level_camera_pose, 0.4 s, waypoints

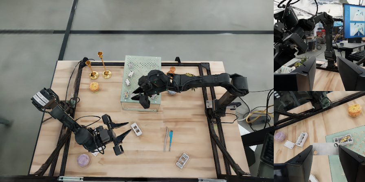R -20 799 344, -84 53 -6, 14 33 93, 35. L -48 744 164, 90 -18 40, 41 4 -91, 30. Camera 1022, -1 91 42, 100 1 0
R495700336416553494514533593035 L488686291590482540541504409030

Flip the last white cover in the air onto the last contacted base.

R494702338418558497513523596000
